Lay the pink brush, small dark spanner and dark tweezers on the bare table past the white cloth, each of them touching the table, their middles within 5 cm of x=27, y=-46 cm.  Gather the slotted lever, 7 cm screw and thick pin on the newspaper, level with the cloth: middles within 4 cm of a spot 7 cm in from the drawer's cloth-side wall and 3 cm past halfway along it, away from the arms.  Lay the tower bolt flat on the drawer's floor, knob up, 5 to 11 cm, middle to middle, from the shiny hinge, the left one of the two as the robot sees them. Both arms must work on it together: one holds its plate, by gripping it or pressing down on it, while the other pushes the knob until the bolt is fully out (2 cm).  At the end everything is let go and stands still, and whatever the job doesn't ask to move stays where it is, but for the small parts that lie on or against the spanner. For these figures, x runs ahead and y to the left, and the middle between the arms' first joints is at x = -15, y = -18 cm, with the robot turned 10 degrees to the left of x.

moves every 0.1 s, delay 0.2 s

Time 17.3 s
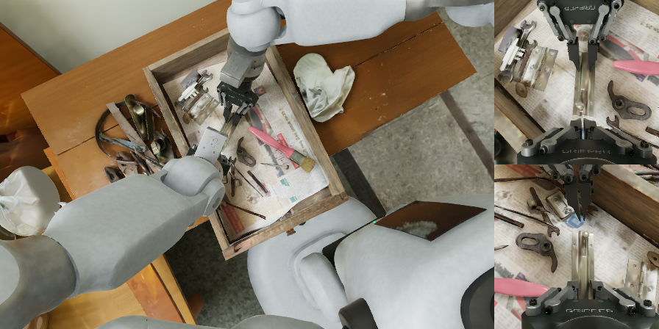C580 R486717316478590462412498548015e589625344 L482710299503591541591514461004e438568233

R502503501
R503503501
R503503501
R503503501
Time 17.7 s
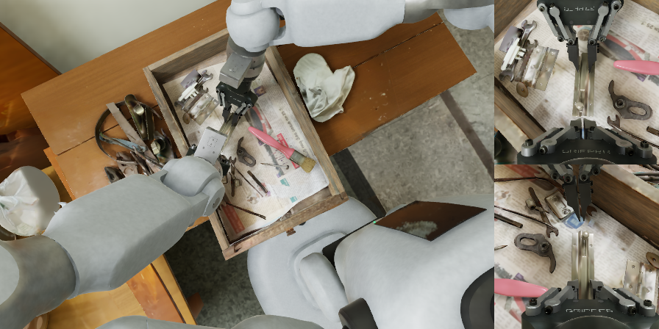C580 R486717316477590462412498548015e589626344 L481710299503591541591514462004e438568233

R503502501
R502502501
R502502501 L499506502
R502502501 L498512504
R502502501 L500510508
R502502501 L503504511
R502502501 L505500513
R502502501 L506500512
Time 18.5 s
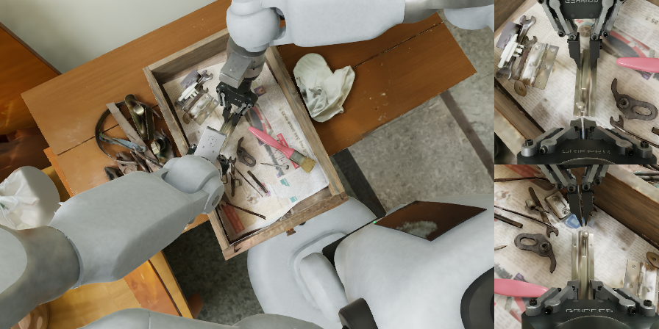C580 R486717316477590462412498548015e589626344 L481713300503591541591514462004e438570236

R502502501 L505500512
R502502501 L506500512
R502502501 L505499510
R502502501 L504499508
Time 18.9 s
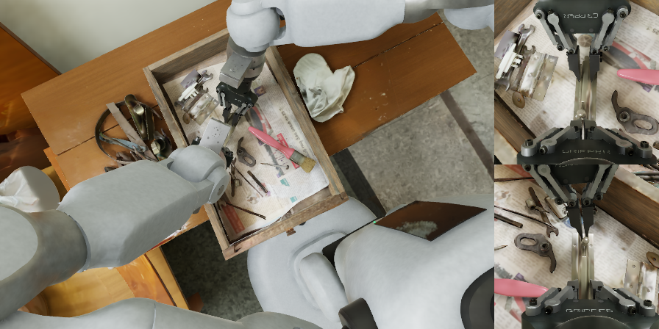C580 R486717316477590462412498548015e589626344 L483714304503591541591514462004e439571240

R502502501 L503500507
R502502501 L503500507
R502502501 L502500506
R502502501 L502499504
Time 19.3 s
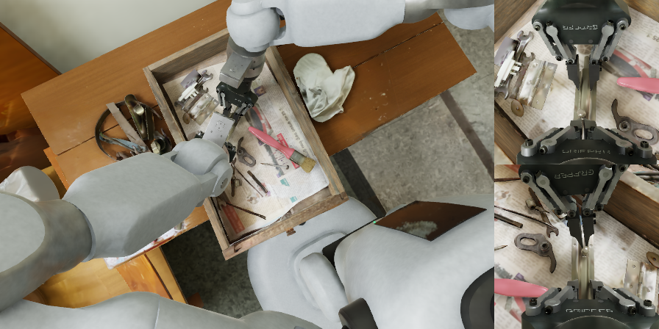C580 R486717316477590462412498548015e589626344 L484714307503591541591514462004e440571242

R502502501 L499497498
R502502501 L496495494
R502502501 L496486492
R502502501 L499477491
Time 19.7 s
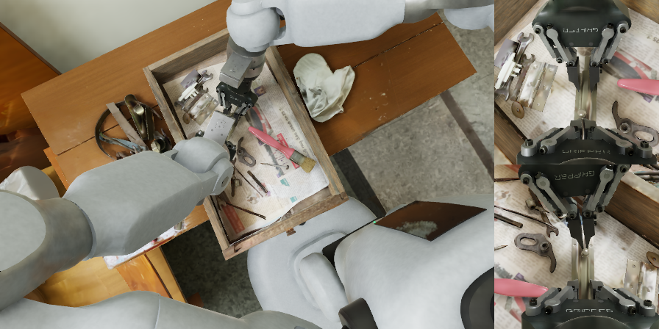C580 R486717316478590462412498548015e589626344 L484713307503591541591515462004e440571241

R502502501 L501483496e497493482
R502502501 L502495498e497501492
R502502501 L503500500
R502502501 L503500500
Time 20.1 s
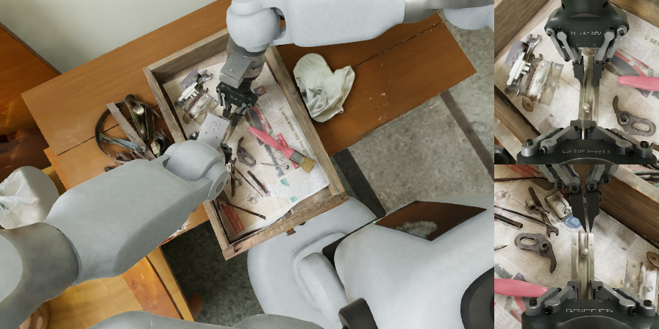C580 R486717316478590462412498548015e589626344 L482707304503591541591515462004e439567235

R502502501 L502500500
R502502501
R502502501
R502502501
R502502501
R502502501
R502501501500500499514 L499489499
R502501501500500499509 L498478497
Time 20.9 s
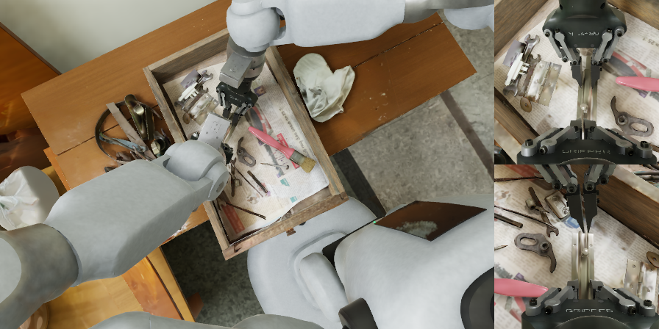C580 R486717316478590462412498548015e589626344 L483707304503591541591514462004e439567234

R501500501500500500507 L499484498
R498497500 L500487497
R498496500 L499485496
R498495499 L498482498
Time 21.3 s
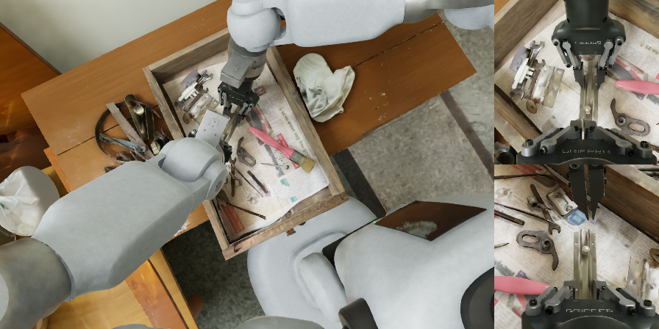C580 R487718317479590462412499548023e589626344 L483701304503591541591514461004e439564229

R498496499 L499491497
R499486500 L499486497
R499476500 L498478495e509481486
R498481501e503496502 L499483498e508484491
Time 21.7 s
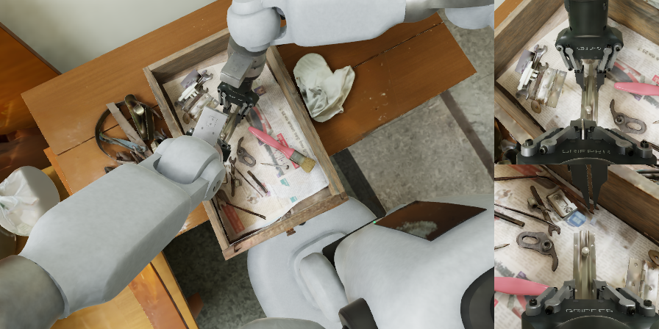C580 R487717316478590462412499548023e589626344 L482695303503591541591514461004e440560225

R498492500e501502500 L499496499
L500501498
hold
hold
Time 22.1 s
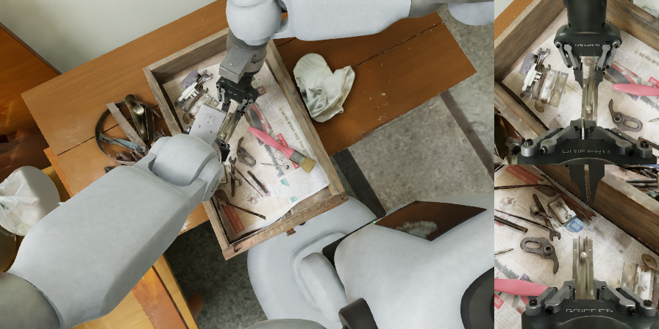C580 R487712317478590462412499548023e590624345 L482690302503591541591514461004e442556220

hold
R501493487499497500492 L494498493504502496500
R502486475498494500492 L488496486509505491500
R501488466498491501494 L480498480509504490500
R501494464498490501500 L475497481507503491500
R502499463498490501500 L470496484506502493500
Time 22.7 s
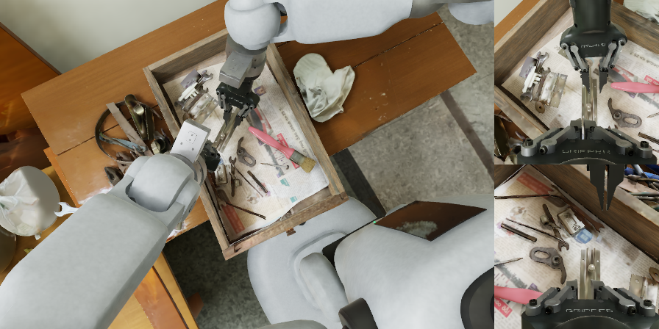C580 R487709310480589460410499543016e589624344 L479689299513587548590511457004e440560207

R503501464498490501500 L467497485506501495500
R503501463498490500500 L468497484506501495500
R503501464498491500500 L468497484505502495500e506500480
R502501477499494500500 L478499490502501498500e503502488
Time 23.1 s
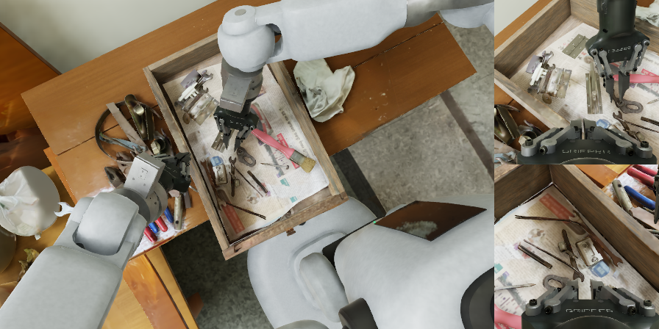C580 R488708296485588455405499531015e586624343 L469687291524580555588505454004e441562190

R502502481499494500500 L480499493502500498500
R502503480498493500500 L483497491504502496500
R502503478498493500500 L478500490503501497500
R502503487499496500500 L485500494
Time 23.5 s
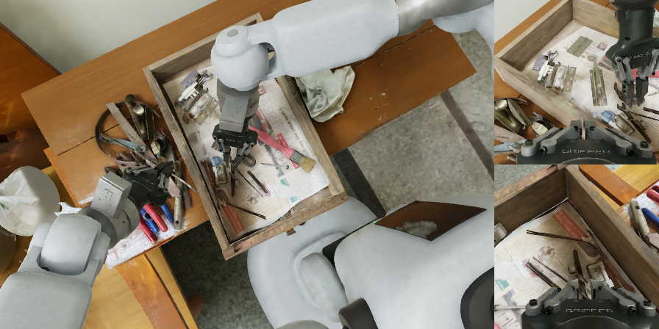C580 R488708286489587452402499521015e582625342 L461686287530576558587503451004e443562185

R501505492 L489499496502500499500
R501508493500498500500 L491499495
R501509492 L489500494501501499500
R500508494 L491499496502501499500
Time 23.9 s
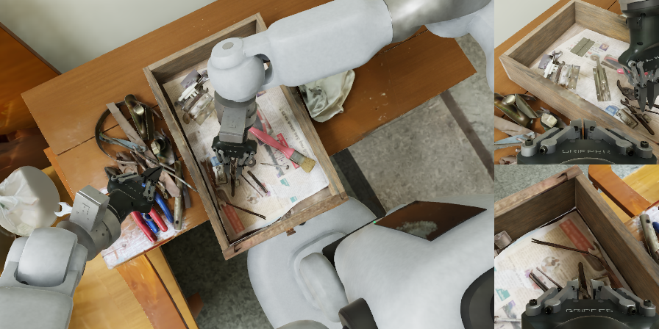C580 R489709281491586450401499516015e580627341 L455686284533573560587502451004e443563184

R500506496500499500500 L491500497
R500505496 L494501497501500499500
R500506496 L495500497
R500506496499499500500 L494500497501501499500
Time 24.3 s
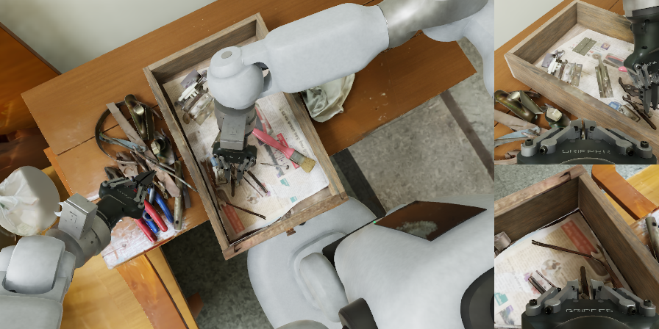C580 R489712279492586450401499514015e579628340 L452686282534571561586502450004e443563183

R500505496 L494499498
R500503498 L495500499
hold
hold
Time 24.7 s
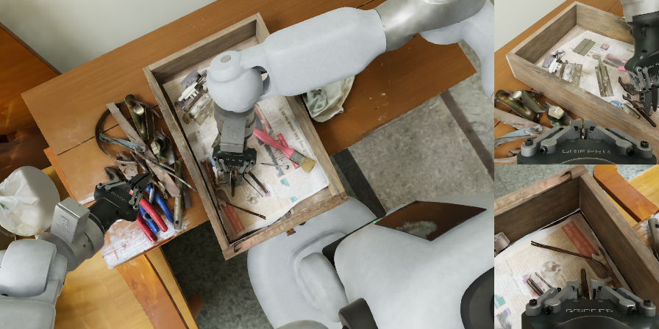C580 R489713277492586449401499513015e579629339 L450685282536570561586501449004e443564183

hold
R499503499
R499505498
R499505497
R499503498
